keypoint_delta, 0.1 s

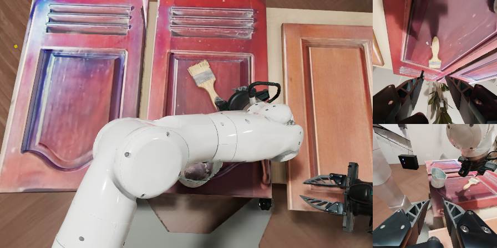R 282 791 82, -83 53 19, 22 0 98, 27. L 107 839 342, -31 73 61, -89 1 -46, 45. Camera 1001, 0 96 29, 100 0 0

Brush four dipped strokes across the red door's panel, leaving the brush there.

R500500500499500496501500505 L501487498496501498504501502
